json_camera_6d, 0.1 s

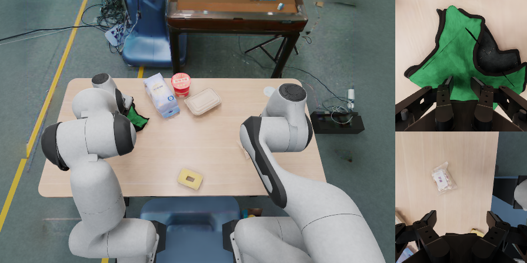R 243 37 877, 0 43 90, 3 90 -43, 85. L -397 -74 1203, -2 43 90, -21 88 -42, 34. Camera 1105, 2 -42 -91
{"right": {"position": [0.243, 0.037, 0.877], "rotation": [1.000, -0.022, 0.014, 0.026, 0.905, -0.426], "gripper": 0.085}, "left": {"position": [-0.397, -0.074, 1.203], "rotation": [0.978, 0.194, -0.072, -0.206, 0.883, -0.422], "gripper": 0.034}}

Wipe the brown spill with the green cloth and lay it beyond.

{"right": {"position": [0.243, 0.037, 0.877], "rotation": [1.000, -0.022, 0.014, 0.026, 0.904, -0.426], "gripper": 0.085}, "left": {"position": [-0.397, -0.074, 1.203], "rotation": [0.979, 0.192, -0.073, -0.204, 0.882, -0.425], "gripper": 0.034}}
